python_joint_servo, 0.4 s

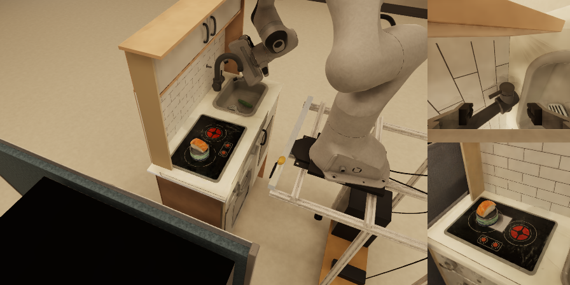R joints -37 50 -14 -111 94 110 -3, 463 -341 138, 76 46 -47, -54 4 -84, 75. Camera 96 663 825, 28 -63 -73, -91 -41 0
arm.servo_j([-0.652, 0.865, -0.245, -1.942, 1.649, 1.925, -0.056])
arm.gripper.move(0.075)

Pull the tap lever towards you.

arm.servo_j([-0.666, 0.921, -0.212, -1.892, 1.677, 1.898, 0.026])
arm.gripper.move(0.078)
